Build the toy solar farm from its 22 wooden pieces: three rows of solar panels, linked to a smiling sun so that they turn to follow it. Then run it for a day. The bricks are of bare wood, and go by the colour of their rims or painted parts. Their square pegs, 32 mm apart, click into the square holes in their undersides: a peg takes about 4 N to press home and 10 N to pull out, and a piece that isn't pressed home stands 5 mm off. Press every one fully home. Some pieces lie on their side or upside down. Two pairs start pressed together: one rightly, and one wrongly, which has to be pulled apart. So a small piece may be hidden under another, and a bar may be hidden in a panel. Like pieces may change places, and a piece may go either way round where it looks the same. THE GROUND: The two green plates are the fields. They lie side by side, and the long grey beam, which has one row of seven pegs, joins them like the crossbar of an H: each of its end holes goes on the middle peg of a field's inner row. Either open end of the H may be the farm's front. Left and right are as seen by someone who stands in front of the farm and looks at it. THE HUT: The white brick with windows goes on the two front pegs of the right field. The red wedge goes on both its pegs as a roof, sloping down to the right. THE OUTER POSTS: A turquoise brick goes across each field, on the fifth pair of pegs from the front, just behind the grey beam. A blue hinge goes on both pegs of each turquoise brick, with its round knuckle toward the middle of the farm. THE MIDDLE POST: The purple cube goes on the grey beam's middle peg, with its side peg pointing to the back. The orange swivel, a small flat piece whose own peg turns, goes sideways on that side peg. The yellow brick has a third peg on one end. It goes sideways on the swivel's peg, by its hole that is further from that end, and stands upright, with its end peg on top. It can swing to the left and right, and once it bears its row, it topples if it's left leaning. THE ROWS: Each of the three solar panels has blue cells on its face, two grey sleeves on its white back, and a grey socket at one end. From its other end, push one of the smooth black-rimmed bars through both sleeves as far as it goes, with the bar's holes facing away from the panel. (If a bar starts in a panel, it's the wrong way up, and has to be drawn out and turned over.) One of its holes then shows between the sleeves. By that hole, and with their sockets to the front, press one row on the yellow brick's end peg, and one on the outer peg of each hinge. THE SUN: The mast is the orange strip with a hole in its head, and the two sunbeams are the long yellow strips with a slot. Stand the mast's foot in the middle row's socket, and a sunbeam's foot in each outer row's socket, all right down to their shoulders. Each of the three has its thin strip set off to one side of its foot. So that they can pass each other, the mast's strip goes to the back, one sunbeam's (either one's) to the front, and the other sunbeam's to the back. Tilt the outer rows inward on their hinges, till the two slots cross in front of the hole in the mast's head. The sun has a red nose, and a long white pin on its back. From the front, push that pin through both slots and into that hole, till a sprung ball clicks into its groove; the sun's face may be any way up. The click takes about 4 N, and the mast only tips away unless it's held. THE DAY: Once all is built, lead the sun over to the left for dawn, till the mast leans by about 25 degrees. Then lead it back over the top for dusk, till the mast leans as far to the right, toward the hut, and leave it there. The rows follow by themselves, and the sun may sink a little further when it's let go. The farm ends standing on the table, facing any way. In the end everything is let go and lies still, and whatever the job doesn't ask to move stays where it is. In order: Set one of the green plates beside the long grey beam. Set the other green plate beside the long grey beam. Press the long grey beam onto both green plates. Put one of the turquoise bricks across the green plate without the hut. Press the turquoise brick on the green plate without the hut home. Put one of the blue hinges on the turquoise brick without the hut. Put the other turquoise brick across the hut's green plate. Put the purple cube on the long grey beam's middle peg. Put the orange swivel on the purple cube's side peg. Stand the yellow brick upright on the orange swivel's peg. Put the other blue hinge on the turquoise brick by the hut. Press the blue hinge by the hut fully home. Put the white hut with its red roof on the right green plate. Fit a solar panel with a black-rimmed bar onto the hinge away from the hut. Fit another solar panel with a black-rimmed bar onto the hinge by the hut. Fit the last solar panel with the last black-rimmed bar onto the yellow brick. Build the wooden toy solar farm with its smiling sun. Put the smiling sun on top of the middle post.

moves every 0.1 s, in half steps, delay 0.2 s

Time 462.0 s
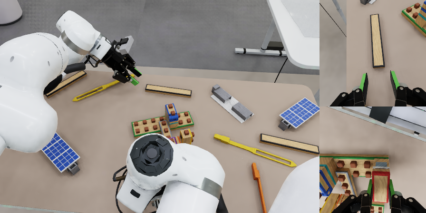C551 R493671321497596526403503476035e581552245 L480673428569571486480500402049e422591323

hold
hold
hold
hold
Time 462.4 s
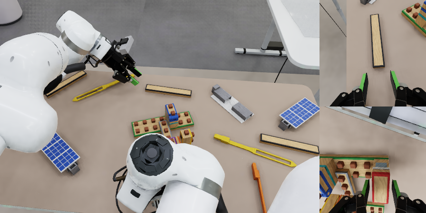C551 R493671321496596526403503476049e581552245 L480673428569571486480500402049e422591323

hold
R500494498
R500488496
R503474492
R505464487
R505452485
R504448483
R522462498498516502539
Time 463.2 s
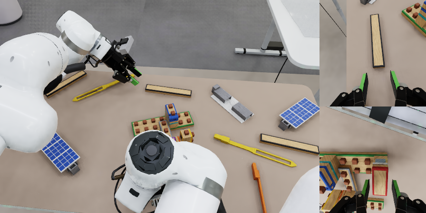C551 R493665320496596527403503476049e584551242 L480673428569571486480500402049e422591323

R539476510497532506539
R546488519497538508536
R542486518499536508527
R542484514499536506519
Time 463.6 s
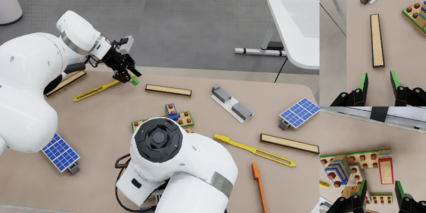C551 R498658321497597526400499492065e587551237 L480673428569571486480500402049e422591323

R544486516499536508510
R544490518499536508500
R546494515499536508500
R544496516497536508500
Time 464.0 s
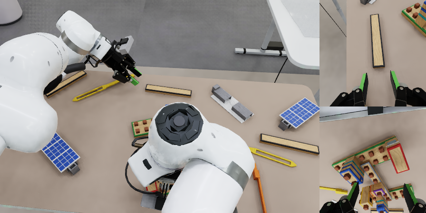C551 R506655325499597525402493520088e590551233 L480673428569571486480500402049e422591323

R544494518499538508500
R544494518499538506500
R544496516499536506500
R544496518499536508500
